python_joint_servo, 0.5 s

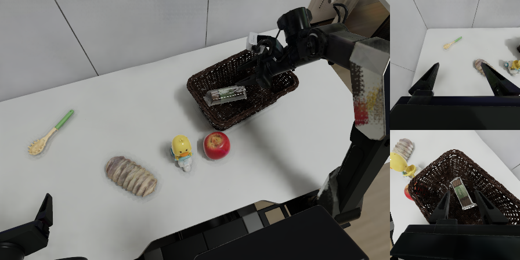R joints -2 116 -85 35 44 -51, 404 -236 133, 37 67 -65, 86 -50 -3, 52. L joints -14 55 -48 27 12 -7, 209 310 218, 86 -2 -50, -2 -100 0, 91. Camera 41 31 677, 41 -15 -90, -34 -94 0
right.servo_j([-0.043, 2.027, -1.477, 0.608, 0.765, -0.890])
right.gripper.move(0.052)
left.servo_j([-0.253, 0.966, -0.835, 0.468, 0.209, -0.128])
left.gripper.move(0.091)

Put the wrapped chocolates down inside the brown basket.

right.servo_j([0.017, 1.642, -1.173, 0.352, 0.528, -0.425])
right.gripper.move(0.091)
left.gripper.move(0.092)
